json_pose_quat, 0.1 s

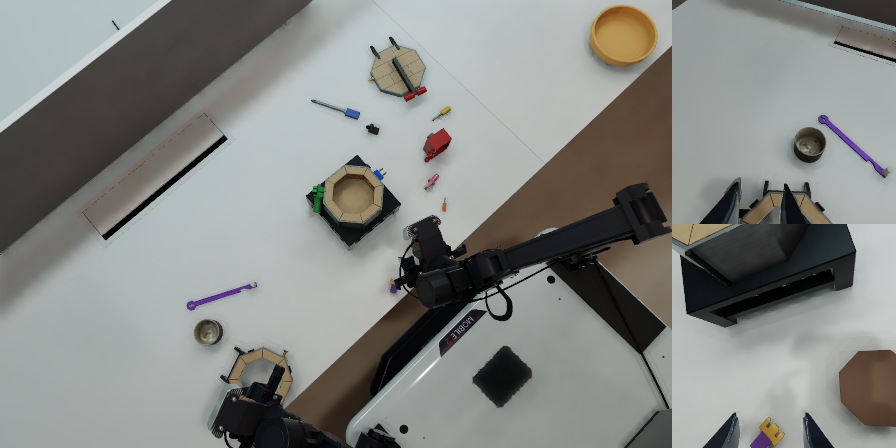R 236 -12 105, 59 9 -80, -26 -92 -30, 36. L 274 414 244, 79 34 -50, 39 -92 0, 24. Camera 204 200 1200, 17 -13 -98, -69 -73 -2
{"right": {"position": [0.236, -0.012, 0.105], "rotation": [0.103, -0.933, 0.174, -0.297], "gripper": 0.036}, "left": {"position": [0.274, 0.414, 0.244], "rotation": [0.101, -0.849, -0.174, -0.489], "gripper": 0.024}}

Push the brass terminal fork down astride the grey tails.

{"right": {"position": [0.235, 0.002, 0.089], "rotation": [0.042, -0.918, 0.266, -0.290], "gripper": 0.032}, "left": {"rotation": [0.100, -0.849, -0.174, -0.489]}}
